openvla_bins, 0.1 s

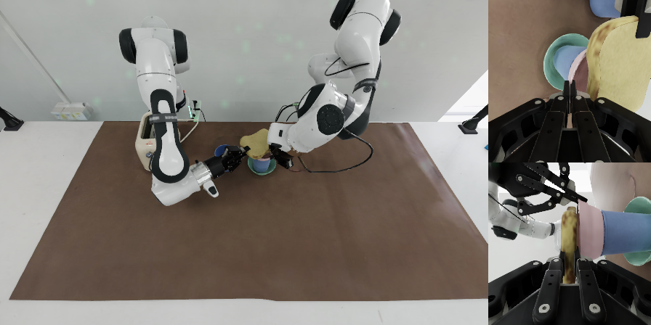R 9 -44 817, 83 -46 33, -1 58 82, 14. L 106 -21 821, -26 22 94, -50 -86 7, 3. Camera 788, 1 -59 -81

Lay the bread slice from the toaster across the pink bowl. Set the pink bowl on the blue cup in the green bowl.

128 128 128 128 128 128 38 128 128 128 128 128 128 1
